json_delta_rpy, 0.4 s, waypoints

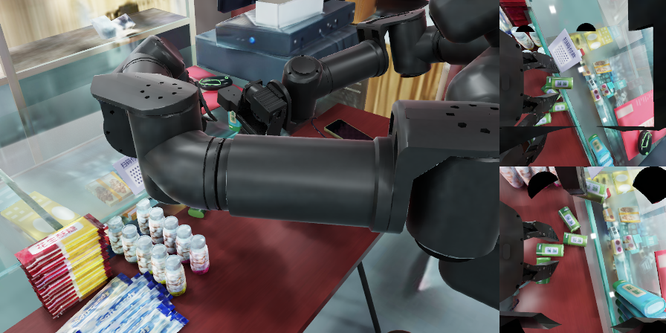R 488 -31 43, 22 -4 -97, -21 -98 0, 56. L 586 92 123, 32 -12 -94, -36 -93 0, 56. Camera -69 622 694, 53 -63 -57, -76 -65 0

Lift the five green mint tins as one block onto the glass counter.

{"right": {"position": {"x": 3.1, "y": 1.7, "z": -23.4}, "rotation": {"roll": 0.1, "pitch": 0.2, "yaw": 0.3}, "grip": 0.51}, "left": {"position": {"x": 3.6, "y": -0.6, "z": -14.6}, "rotation": {"roll": 0.1, "pitch": 0.2, "yaw": 0.1}}}
